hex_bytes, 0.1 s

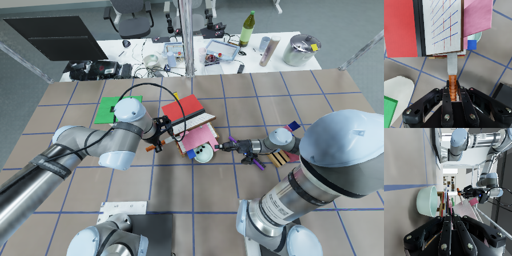R 103 702 206, -100 0 -1, 0 -100 0, 3. L -188 613 199, 0 100 0, 43 0 -90, 21. Camera 810, -4 91 42, 100 5 0

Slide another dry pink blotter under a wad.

7EB800809800800800FFF800800800800800800FFD
